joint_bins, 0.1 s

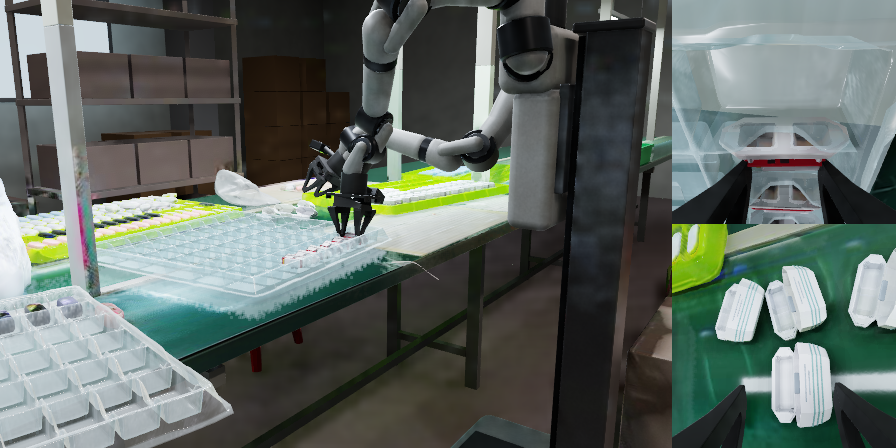R joints 1 -30 -10 -93 8 59 19, 591 58 65, 66 28 -70, 1 -93 -37, 50. L joints -80 59 -112 -109 18 42 -31, 286 295 22, -2 17 -99, -100 -9 0, 39. Camera -451 1287 304, 60 -77 -20, -79 -61 -1

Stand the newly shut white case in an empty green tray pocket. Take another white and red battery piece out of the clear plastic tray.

128 129 128 127 128 128 128 146 128 128 128 128 128 128 128 96
